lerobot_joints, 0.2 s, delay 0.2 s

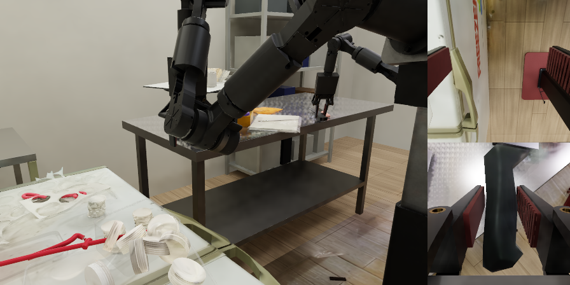R joints -63 63 113 -80 17 101 39, 656 -514 34, 26 -22 -94, -64 -77 0, 33. L joints 50 72 -94 -114 -47 142 -50, 378 460 139, 2 1 -100, 0 -100 -1, 86. Camera -324 926 394, 75 -59 -29, -62 -79 -1
{"right_j1.pos": -62.8, "right_j2.pos": 63.5, "right_j3.pos": 112.9, "right_j4.pos": -80.4, "right_j5.pos": 16.6, "right_j6.pos": 101.0, "right_j7.pos": 38.9, "right_grip.pos": 38, "left_j1.pos": 49.6, "left_j2.pos": 72.1, "left_j3.pos": -94.5, "left_j4.pos": -113.6, "left_j5.pos": -47.0, "left_j6.pos": 142.3, "left_j7.pos": -50.0, "left_grip.pos": 100}

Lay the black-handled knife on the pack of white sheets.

{"right_j1.pos": -54.2, "right_j2.pos": 64.5, "right_j3.pos": 107.7, "right_j4.pos": -81.8, "right_j5.pos": 16.4, "right_j6.pos": 106.0, "right_j7.pos": 35.8, "right_grip.pos": 0, "left_j1.pos": 49.6, "left_j2.pos": 72.1, "left_j3.pos": -94.5, "left_j4.pos": -113.6, "left_j5.pos": -47.0, "left_j6.pos": 142.3, "left_j7.pos": -50.0, "left_grip.pos": 100}
